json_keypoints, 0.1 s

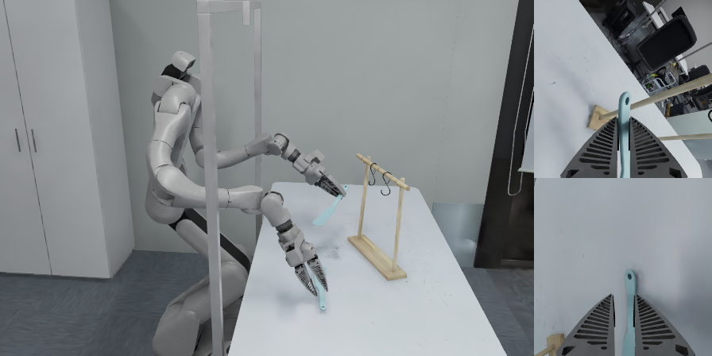R 376 -419 57, 49 -11 -86, -87 -1 -50, 33. L 473 60 207, 79 -14 -60, 41 -61 68, 17. Base. Camera 301 -1808 955, -7 94 -34, 100 7 0
{"right": {"points": [317.3, -405.6, 160.2, 399.3, -418.8, 69.7, 353.7, -419.3, 43.6]}, "left": {"points": [378.4, 77.2, 279.6, 480.3, 48.7, 220.0, 465.1, 71.7, 194.7]}, "base": [0.0, 0.0, 0.000]}

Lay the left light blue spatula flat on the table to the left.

{"right": {"points": [317.4, -405.6, 159.9, 400.1, -418.8, 69.9, 353.4, -419.4, 43.2]}, "left": {"points": [376.3, 88.1, 273.3, 474.8, 67.0, 207.3, 466.3, 79.0, 193.8]}, "base": [-0.2, -0.1, -0.001]}
